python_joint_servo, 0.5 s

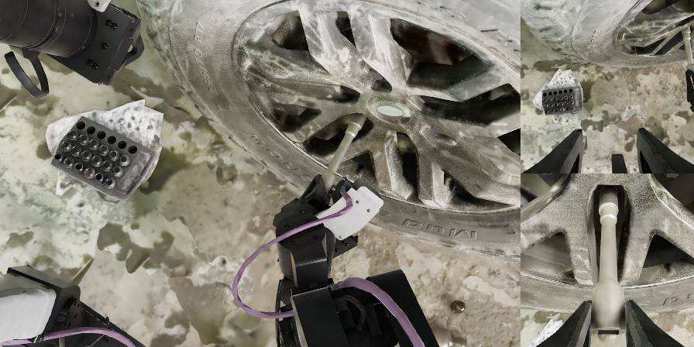R joints 47 123 36 60 25 45, 355 42 341, 86 30 -40, 7 -86 -50, 21. L joints 12 74 91 -79 7 11, 275 269 632, 48 -1 -88, -2 -100 0, 35. Camera 68 -33 1138, 30 19 -93, 54 -84 0
right.servo_j([0.815, 2.146, 0.634, 1.053, 0.436, 0.780])
right.gripper.move(0.021)
left.servo_j([0.215, 1.295, 1.593, -1.381, 0.113, 0.199])
left.gripper.move(0.035)

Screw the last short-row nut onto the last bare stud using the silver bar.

right.servo_j([0.800, 2.156, 0.625, 1.138, 0.422, 0.804])
right.gripper.move(0.000)
left.gripper.move(0.036)
